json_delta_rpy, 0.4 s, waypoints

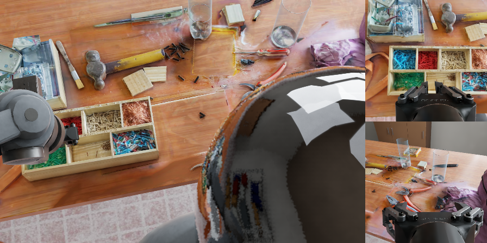R 309 -339 154, 79 23 -57, 29 -96 1, 102. L 358 251 112, 27 -4 -96, -2 -100 3, 16. Camera -18 79 1009, 38 -8 -92, -20 -98 0

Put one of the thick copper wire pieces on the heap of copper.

{"left": {"position": {"x": 6.1, "y": -11.8, "z": -18.9}, "rotation": {"roll": 1.2, "pitch": 8.2, "yaw": 3.2}, "grip": 0.15}}
